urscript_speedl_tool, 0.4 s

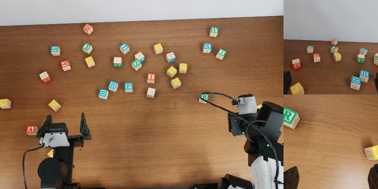R 328 775 241, 8 75 66, 98 -18 9, 63. L -241 714 209, -5 5 100, 100 -2 6, 101. Camera 910, -1 93 37, 100 1 0

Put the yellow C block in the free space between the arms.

speedl(in_tool([-0.080, 0.163, 0.147, 0.66, -1.29, -0.29]), a=5) # right
rq_move(97) # right
speedl(in_tool([0.000, 0.000, 0.000, 0.00, 0.00, 0.00]), a=5) # left
rq_move(0) # left
